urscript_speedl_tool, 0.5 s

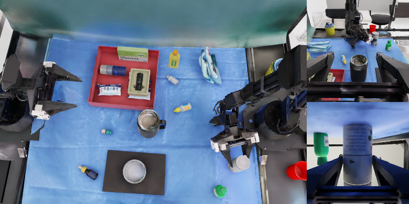R 297 886 118, 21 49 -85, 97 -1 23, 46. L -207 641 270, 100 6 -6, -6 1 -100, 69. Camera 942, 1 94 35, 100 -1 0

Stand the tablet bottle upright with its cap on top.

speedl(in_tool([0.000, -0.001, 0.001, 0.00, -0.02, -0.01]), a=5) # right
rq_move(34) # right
speedl(in_tool([0.000, 0.000, 0.000, 0.00, 0.00, 0.00]), a=5) # left
rq_move(2) # left
